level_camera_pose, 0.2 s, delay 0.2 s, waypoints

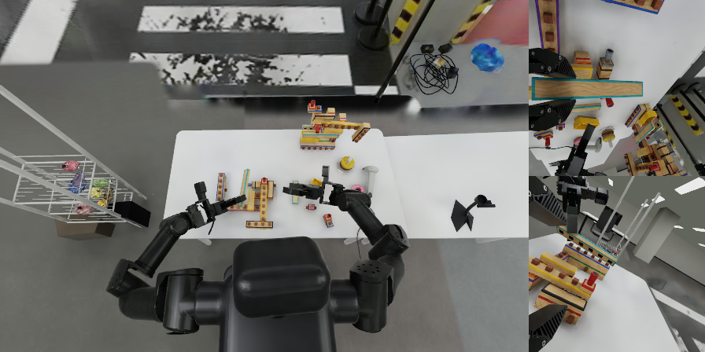R 81 1196 419, -94 23 27, 33 82 47, 106. L -116 1200 363, 68 54 49, 65 -75 -7, 31. Camera 1337, -1 93 37, 100 1 0
R520799355406523527533582547106 L471800341568554549565425493031

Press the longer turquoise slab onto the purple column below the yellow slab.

R535804355411536527545562564106 L469805342549569553584446493000
